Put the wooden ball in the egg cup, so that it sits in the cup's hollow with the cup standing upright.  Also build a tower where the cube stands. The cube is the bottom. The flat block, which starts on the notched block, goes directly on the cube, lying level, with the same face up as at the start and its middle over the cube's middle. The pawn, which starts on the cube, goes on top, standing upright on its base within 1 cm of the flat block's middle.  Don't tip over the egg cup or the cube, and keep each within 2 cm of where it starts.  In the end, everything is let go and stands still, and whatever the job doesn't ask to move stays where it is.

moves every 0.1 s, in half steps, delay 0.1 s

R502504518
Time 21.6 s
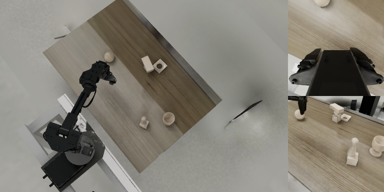C577 R453826343500599511407497536051

R502508536497496500500
R502518566492490501500
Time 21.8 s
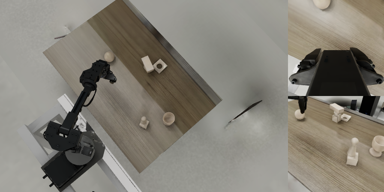C577 R454826345501599512407496536051

R506526585490488500500
R499532590486486502500
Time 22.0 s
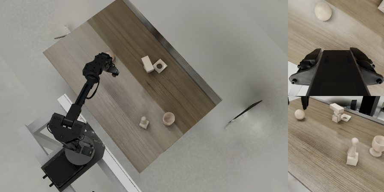C577 R456827353500599511407496535051

R498534589486484502500
R498540575489488502500
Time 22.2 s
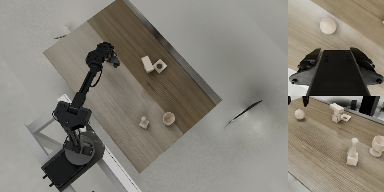C577 R456829363499600508406496533051

R498544558492490501500
R495538531494492501500
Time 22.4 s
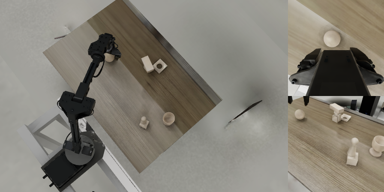C577 R457832370498600505405496531051

R493532513496494499500
R493518503498494499500
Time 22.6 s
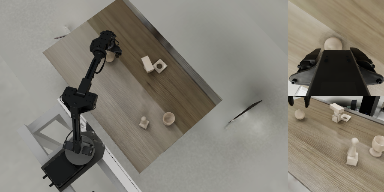C577 R457836373497600503405496530051

R494506501
R494502498
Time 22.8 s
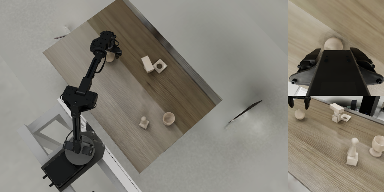C577 R457837372497600502405496530051

R493502500
R496500499
R496500499
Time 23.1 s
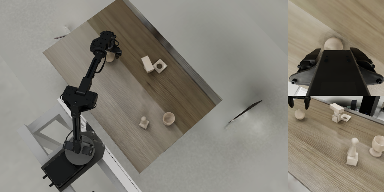C577 R457837373497600502405496530051

R496500499
hold
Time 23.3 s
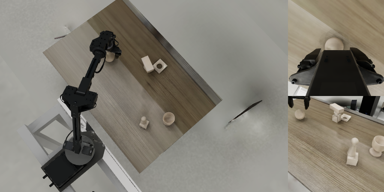C577 R456837373497600502404496529051

hold
hold
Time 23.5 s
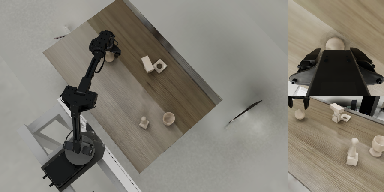C577 R456837373497600502404497528051

hold
R498514499
R496530499
R494538498
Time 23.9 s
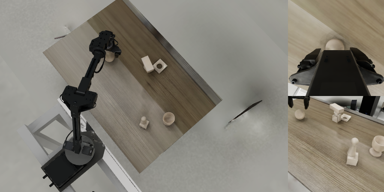C577 R456838373498600504404497528051

R495546497
R498540496
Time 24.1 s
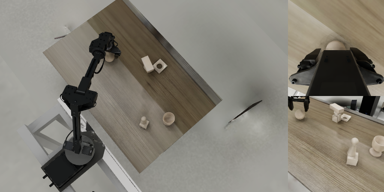C577 R456841374498600504404497527051

R498532496
R500518497
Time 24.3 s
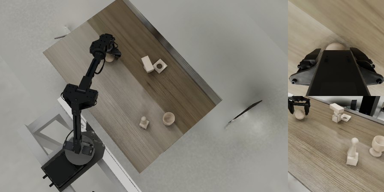C577 R456845373498600504404497527051

R500510497
R500506497
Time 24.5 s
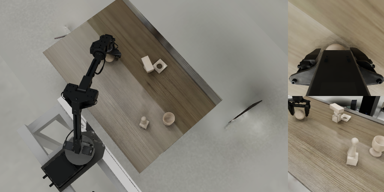C577 R456846373498600503404497527051

R500504497
hold
R500504497
R500504497
hold
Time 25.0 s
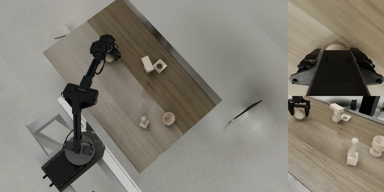C577 R456846373497600503404497527051

hold
hold
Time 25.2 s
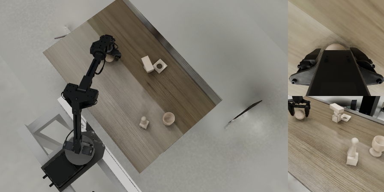C577 R456846373497600503404497527051

hold
R500500500500500500483
R500500500499500502483
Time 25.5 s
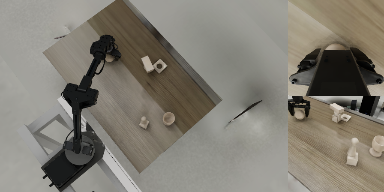C577 R456846373497600503404497527048

R500500500499500502490
R498500499500500500492
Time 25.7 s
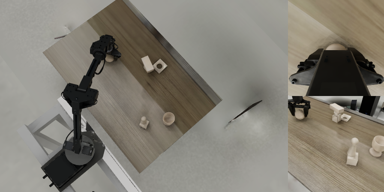C577 R456846373497600503404497527043

R500500500500502500492
R500500500500500500492
R505478503500504500490
R507456507500508500490
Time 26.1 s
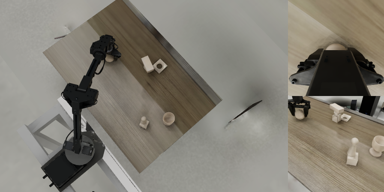C577 R456846373497600502404497528043

R527446480500516500490
R544442453503520500490
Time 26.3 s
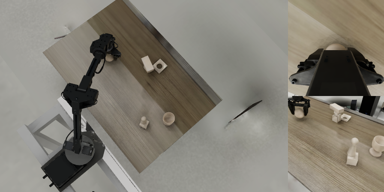C577 R456844373497600501405497530043

R568442426503530500490
R587454405503542500490
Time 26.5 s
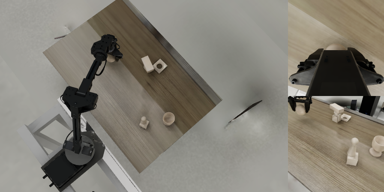C577 R459839369498600502406497535043

R594462400503548500490
R594464400503548500490
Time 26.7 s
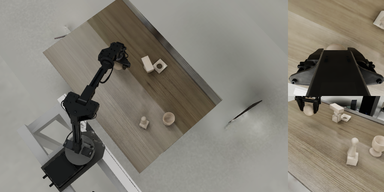C577 R468835359498600502412497548043

R594466400503550500490
R594468400503552500490
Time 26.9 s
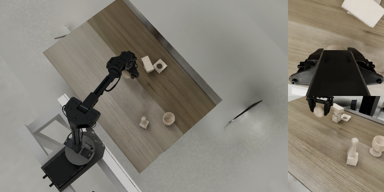C577 R479832347499600503423497564043

R592470399501552498490
R592470396501552498490
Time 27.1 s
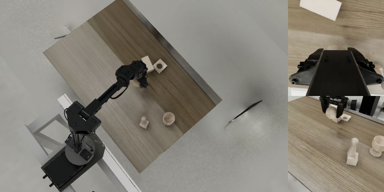C577 R486830340499600503432497573043

R589470396501548498490
R592470396501544498490
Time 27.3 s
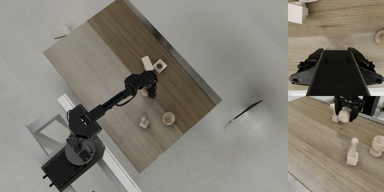C577 R494829331499600503445497583043

R585480406503536500490
R577492413501530498490
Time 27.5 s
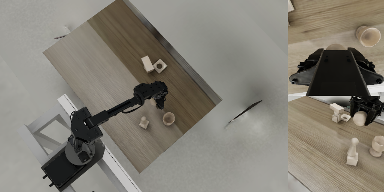C577 R503826321500600503457497590043

R556516432500520500490
R538532451500510503490
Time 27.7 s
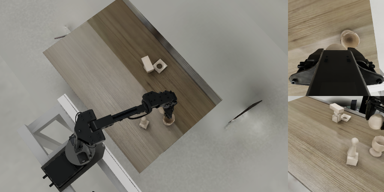C577 R510826314501600504465497594043

R520534472
R509532487
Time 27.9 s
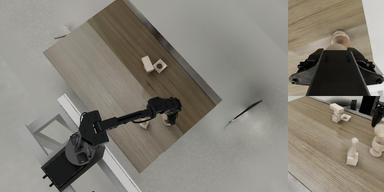C577 R513830309499600503467497594043

R503516495
R501504498
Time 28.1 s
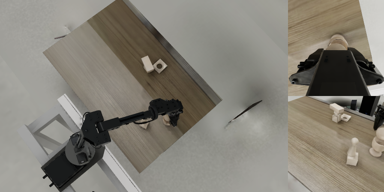C577 R513831309500600503467497594043

hold
hold
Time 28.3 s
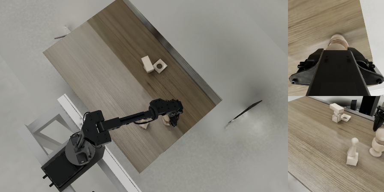C577 R513831309500600503467497594043

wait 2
R503506495
R503510492
R500510493
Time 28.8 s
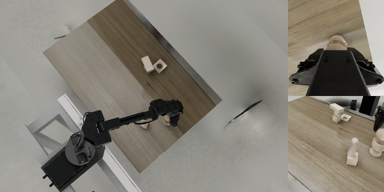C577 R514832309500600503467497594043

R501512496
R501514496
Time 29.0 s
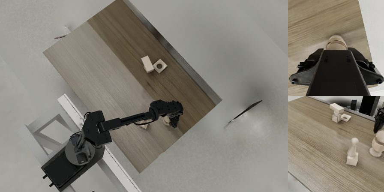C577 R514833308500600503467497594043

R501512496
R500506497
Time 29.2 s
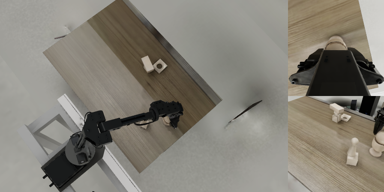C577 R514835308500600503467497594043

hold
hold
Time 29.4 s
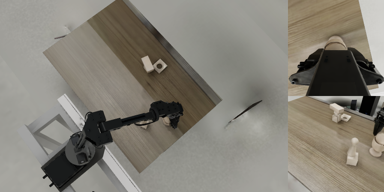C577 R514835308500600503467497594043

hold
hold
R501500498500500500514
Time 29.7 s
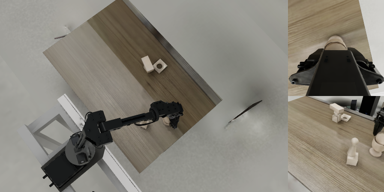C577 R514835308500600503467497595043

R500500500500500500510
R500500500500500500507
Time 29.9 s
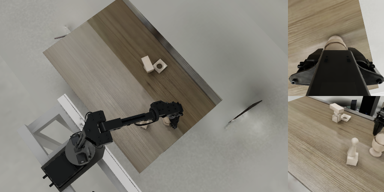C577 R514835308500600503467497594047

hold
hold
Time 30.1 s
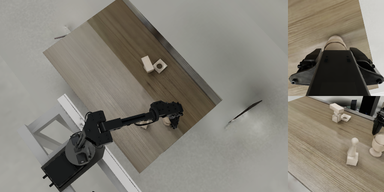C577 R514835308500600503467497594050

hold
R500476500
R496452499
R474440499501488498500
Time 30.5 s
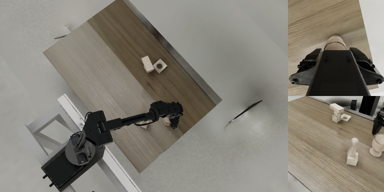C577 R513834308499600503467497594050

R452434498501476496500
R423442501501458496500
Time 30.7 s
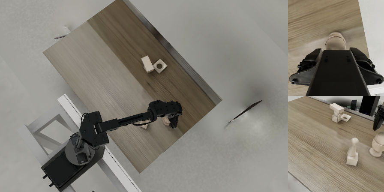C577 R511828307500600503462497593050

R400460499500444500500
R406480504500452500500
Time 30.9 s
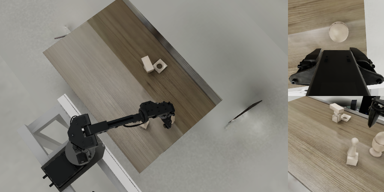C577 R503824306500600503448497585050

R423494504501464498500
R455512505500480500500
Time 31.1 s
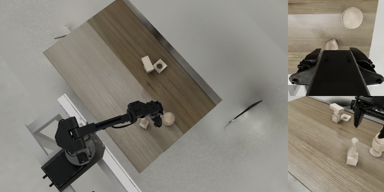C577 R492823305498600502433497574050

R479520505501490498500
R492514504
